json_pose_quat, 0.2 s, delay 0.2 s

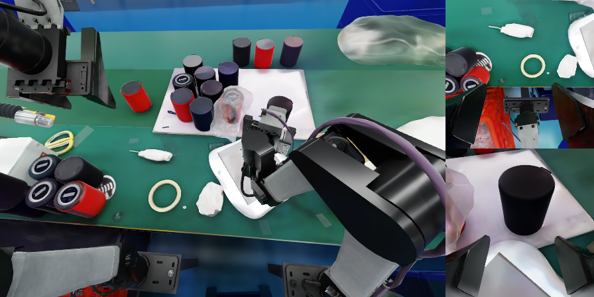R 400 -108 74, 94 -33 -10, -33 -94 1, 87. L 273 270 316, 47 -1 -88, 1 -100 2, 87. Camera 45 -6 546, 50 8 -86, 7 -100 -5
{"right": {"position": [0.400, -0.108, 0.074], "rotation": [0.117, 0.732, -0.119, 0.661], "gripper": 0.087}, "left": {"position": [0.273, 0.270, 0.316], "rotation": [0.008, 0.971, 0.005, 0.241], "gripper": 0.087}}

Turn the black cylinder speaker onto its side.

{"right": {"position": [0.449, -0.132, 0.056], "rotation": [0.156, 0.732, -0.153, 0.645]}}
